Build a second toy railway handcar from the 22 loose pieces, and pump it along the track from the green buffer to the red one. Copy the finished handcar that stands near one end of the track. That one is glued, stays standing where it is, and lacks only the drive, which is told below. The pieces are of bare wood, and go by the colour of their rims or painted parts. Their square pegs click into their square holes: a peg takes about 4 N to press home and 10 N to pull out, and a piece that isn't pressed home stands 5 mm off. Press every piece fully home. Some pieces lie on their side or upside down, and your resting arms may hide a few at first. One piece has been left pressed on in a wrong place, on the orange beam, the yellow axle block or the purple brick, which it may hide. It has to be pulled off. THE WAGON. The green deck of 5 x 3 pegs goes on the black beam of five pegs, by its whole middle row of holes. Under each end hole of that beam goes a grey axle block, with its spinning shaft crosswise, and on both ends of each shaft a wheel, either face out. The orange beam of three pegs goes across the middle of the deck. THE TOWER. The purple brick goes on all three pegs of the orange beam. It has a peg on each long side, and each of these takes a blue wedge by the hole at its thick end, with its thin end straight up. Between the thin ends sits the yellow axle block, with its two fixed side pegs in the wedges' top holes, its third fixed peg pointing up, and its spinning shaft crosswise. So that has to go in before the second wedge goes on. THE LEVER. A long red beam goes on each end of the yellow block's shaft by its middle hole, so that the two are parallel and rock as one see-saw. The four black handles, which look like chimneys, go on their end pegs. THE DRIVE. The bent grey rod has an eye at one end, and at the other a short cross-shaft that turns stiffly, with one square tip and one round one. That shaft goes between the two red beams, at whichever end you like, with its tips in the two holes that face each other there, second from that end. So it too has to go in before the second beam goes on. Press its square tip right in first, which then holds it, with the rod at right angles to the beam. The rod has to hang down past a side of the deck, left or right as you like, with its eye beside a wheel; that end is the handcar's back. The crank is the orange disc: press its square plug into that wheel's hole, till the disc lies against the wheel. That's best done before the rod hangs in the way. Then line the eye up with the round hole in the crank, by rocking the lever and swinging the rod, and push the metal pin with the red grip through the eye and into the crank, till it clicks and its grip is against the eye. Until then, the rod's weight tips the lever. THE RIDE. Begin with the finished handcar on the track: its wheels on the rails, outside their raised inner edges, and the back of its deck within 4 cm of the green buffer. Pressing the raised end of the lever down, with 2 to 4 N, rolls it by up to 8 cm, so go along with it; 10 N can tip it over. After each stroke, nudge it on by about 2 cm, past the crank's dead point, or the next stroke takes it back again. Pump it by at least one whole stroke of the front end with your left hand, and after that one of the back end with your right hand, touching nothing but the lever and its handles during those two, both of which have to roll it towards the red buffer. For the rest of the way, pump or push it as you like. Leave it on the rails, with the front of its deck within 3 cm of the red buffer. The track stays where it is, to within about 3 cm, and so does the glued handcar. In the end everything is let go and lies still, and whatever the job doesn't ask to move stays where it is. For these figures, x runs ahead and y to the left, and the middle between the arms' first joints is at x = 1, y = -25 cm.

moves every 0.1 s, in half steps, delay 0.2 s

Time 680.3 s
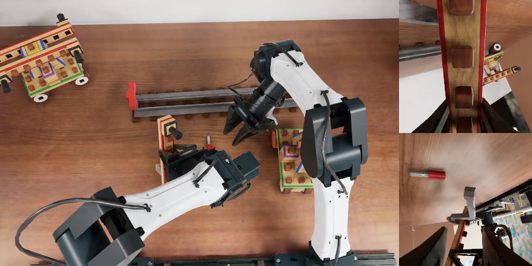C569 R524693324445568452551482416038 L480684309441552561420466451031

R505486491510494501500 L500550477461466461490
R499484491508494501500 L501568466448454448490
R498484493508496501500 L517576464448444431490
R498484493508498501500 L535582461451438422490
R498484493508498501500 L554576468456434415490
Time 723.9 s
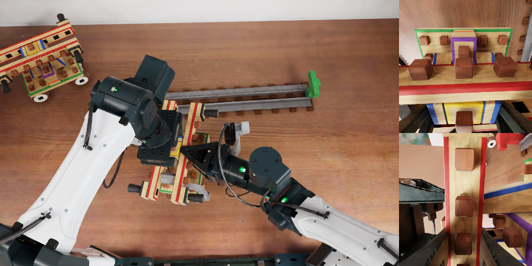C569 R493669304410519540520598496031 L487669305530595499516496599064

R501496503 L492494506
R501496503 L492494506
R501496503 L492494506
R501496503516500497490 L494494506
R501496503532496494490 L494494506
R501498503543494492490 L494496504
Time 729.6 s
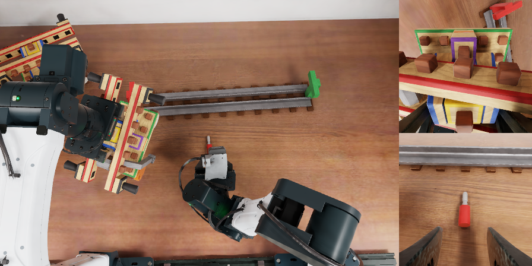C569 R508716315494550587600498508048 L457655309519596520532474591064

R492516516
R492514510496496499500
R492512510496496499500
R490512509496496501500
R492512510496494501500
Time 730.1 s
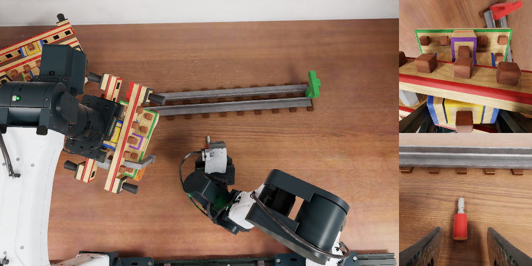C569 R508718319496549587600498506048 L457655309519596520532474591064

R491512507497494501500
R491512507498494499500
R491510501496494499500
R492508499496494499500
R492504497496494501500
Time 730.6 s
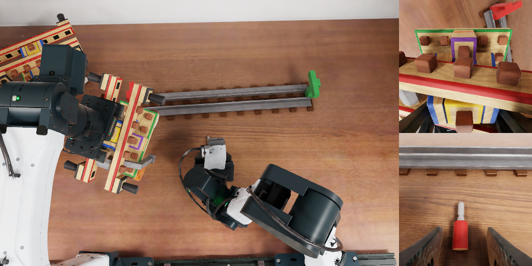C569 R508719322496549587600498506048 L457655309519596520532474591064

R493504495496494501500
R493504495496494501500
R493504495498494499500
R495504496
R497502497
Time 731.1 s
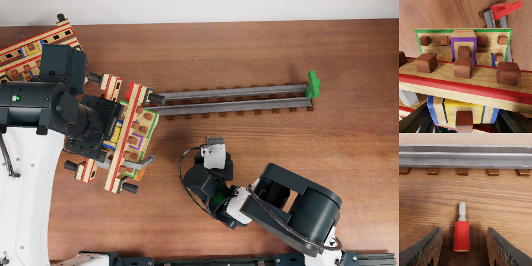C569 R507719322494550586600498507048 L457655309519596520532474591064

hold
hold
hold
hold
R503502497
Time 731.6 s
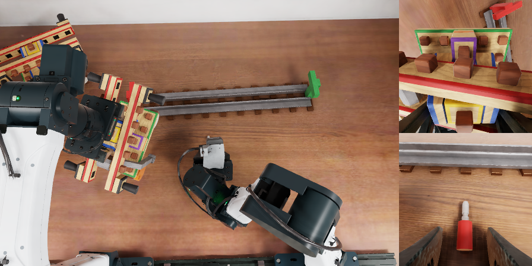C569 R506720321493550586600498509048 L457655309519596520532475591064

R503502497
R503504497498500499460
R503504497498500499460
R503504497498500499473
R503504497498500499487
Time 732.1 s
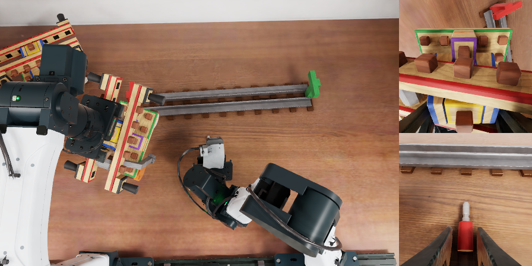C569 R506719322493550586600499509014 L457655309519596520532475591064

R503502497498500499487
R503502497498500499487
R503502497
R503502499
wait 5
R503474499 L502520494491498501490
R503446499 L504542489482498502490
R488404492499490504490 L505572479468498506490
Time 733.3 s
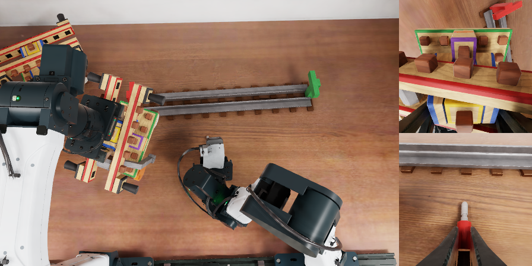C569 R507719321494551586600497509014 L457655309519596520532475591064

R467364491500480511490 L505598468459496509490
R433388468499448515490 L504604463458498511490
R405432446495418513490 L502596465464498511490
R399488412494396504490 L499576472478498509490
R402512385498382499490 L498564476485498505490
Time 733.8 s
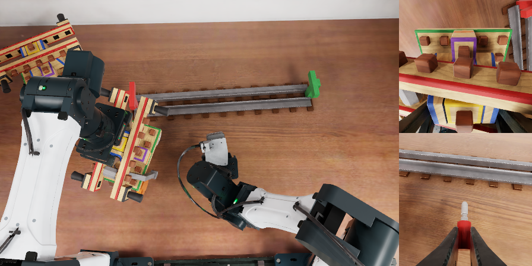C569 R504704316478556579596499527014 L459669307517599503531492595064

R409516373507380505490 L495544477488500504490
R415514367512382508490 L496530475488500504490
R435528382514402509490 L496520475488500504490
R455550399513420505490 L496520475488500504490
R473548419510438501490 L496520475490500505490
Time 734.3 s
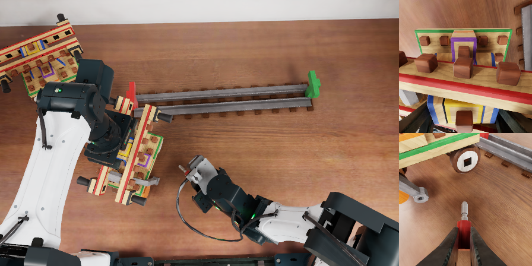C569 R492709296431553549559502581014 L459674307516599501530494595064

R482530430510450501490 L496520475488500504490
R480504455509466505490 L496514480490500503490
R482496473507478505490 L498506489
R482492485505486504490 L499504491
R484490490507490505490 L500502494
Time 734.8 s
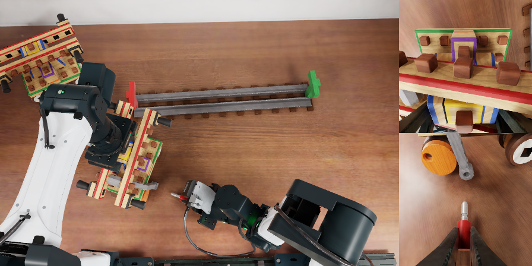C569 R490717285421553530536500593014 L458676305514599498530498595064

R486490493507492505490 L499500496
R485490495505494504490
R489494496503496503490
R490494499
R493496502
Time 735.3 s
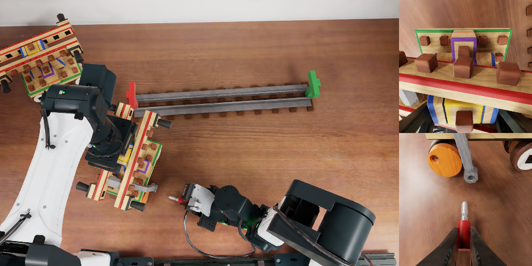C569 R489716284419552528532499595014 L458677304514599497530499595064

R495496502
R494496504
R494496504
R494496504
R494494504
R495494502
R497496503
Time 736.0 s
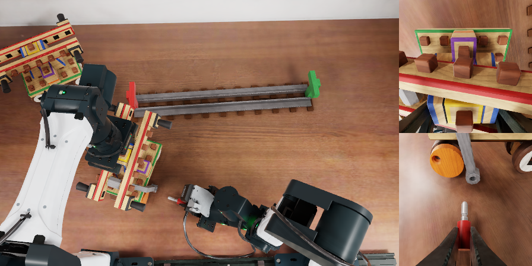C569 R489716284419551528532499595014 L458677304514599496530499595064

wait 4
L500504500
L500510500
L502510501
L501508503
L500508506
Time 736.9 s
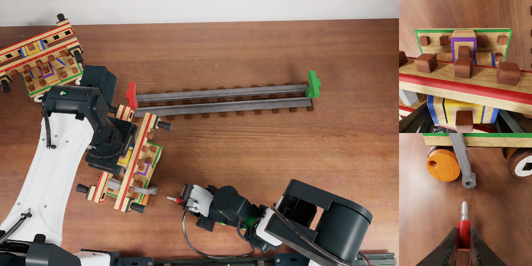C569 R488716284418551528532499595014 L458678303514599494530501595064

L500506506504500501490
L501506504
L501506504
L501508504
L501506504
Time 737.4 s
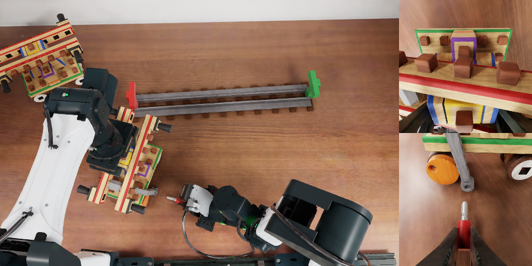C569 R488716284418551528532499595014 L458680303514599495530501595064

L499506502
L499506502
L499506502
L499506502
L498504499
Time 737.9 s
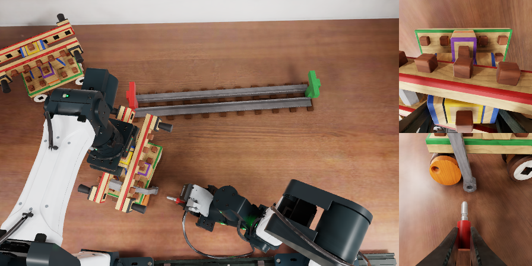C569 R488716284418551528532499595014 L459680304514599496530499595064

L497504501
L497504501
L496508499497498503490
L494512498494498504490
L494512498494498504490
L494512498494498504490
L494512498494498504490
L492512497494498504490
L492512497494498504490
L494512498494500504490
L494510498494500504490
L494510498
L494510500
L494510500
R491504507 L494510500
R483506513 L494510500
R483510511 L496510501
R491520507 L496510501
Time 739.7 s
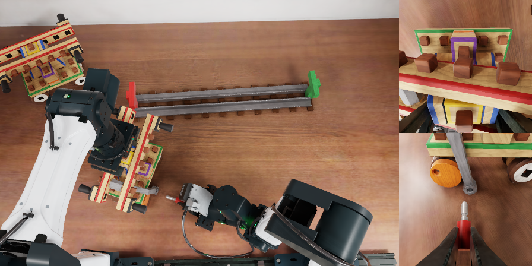C569 R486714285417549529532498595014 L459680304514599496530500595064

R494524506496500492490 L494510500
R496522505498498493490 L494510500
R496518505 L494510500
R499520504 L496510501
R497520503 L496510501
